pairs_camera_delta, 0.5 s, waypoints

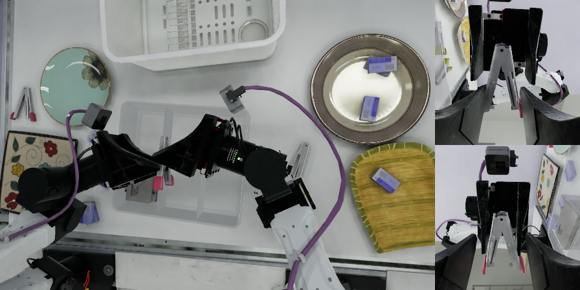R -85 13 544, -92 -34 20, 21 1 98, 60. L -106 35 551, 91 -37 -18, -20 -3 -98, 41. Camera 707, -20 -2 -98

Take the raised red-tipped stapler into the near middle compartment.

R: position x=-3 y=-5 z=+2 rotation rx=+0.5 ry=-0.1 rz=+1.3 grip=-1 | L: position x=+0 y=+0 z=+0 rotation rx=+0.0 ry=-0.1 rz=+0.1 grip=-11
